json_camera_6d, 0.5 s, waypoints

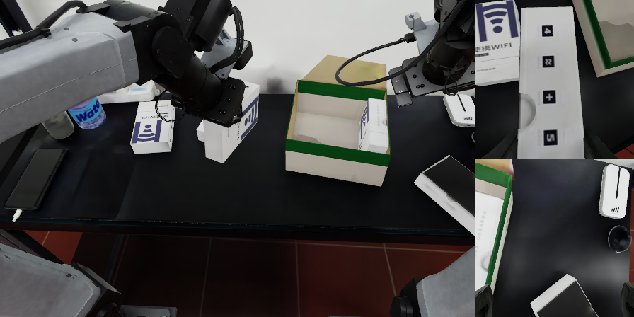R 348 -120 564, 34 22 91, 93 -22 -29, 90. L -18 -80 536, 34 18 92, 87 32 -38, 37. Camera 555, -3 -62 -78
{"right": {"position": [0.348, -0.120, 0.564], "rotation": [-0.139, -0.949, 0.285, 0.930, -0.223, -0.292], "gripper": 0.090}, "left": {"position": [-0.018, -0.080, 0.536], "rotation": [0.366, -0.930, 0.044, 0.867, 0.323, -0.379], "gripper": 0.037}}

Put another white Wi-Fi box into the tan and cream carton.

{"right": {"position": [0.413, 0.005, 0.598], "rotation": [-0.515, -0.661, 0.545, 0.856, -0.431, 0.286], "gripper": 0.098}, "left": {"position": [0.178, -0.147, 0.557], "rotation": [0.062, -0.997, -0.038, 0.955, 0.071, -0.288], "gripper": 0.000}}
